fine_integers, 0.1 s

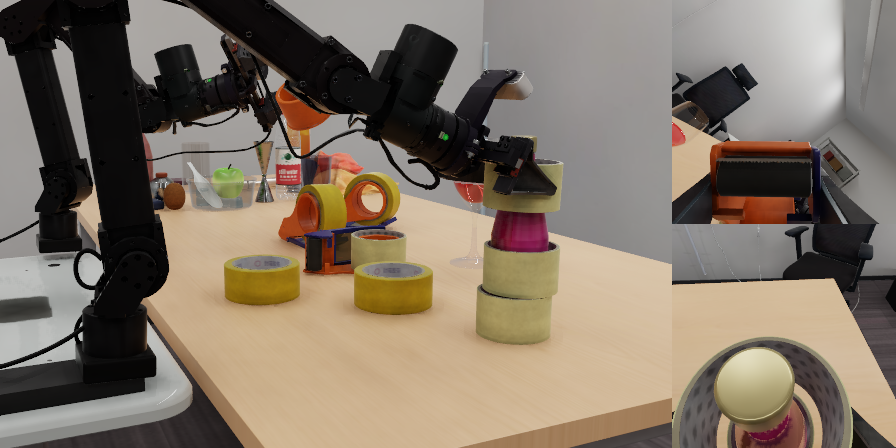R 441 -356 176, 90 -6 -44, -7 -100 -1, 85. L 337 76 305, 80 -52 29, -51 -33 80, 60. Camera -103 -1048 288, 41 89 -18, 91 -42 0
44110,-35638,17601,26347,-1046,16474,8473,33651,7604,30475,13669,2816,13394,6029

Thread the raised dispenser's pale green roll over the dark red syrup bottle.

44107,-35628,17595,26353,-1041,16476,4788,33650,7605,30473,13663,2814,13398,1937
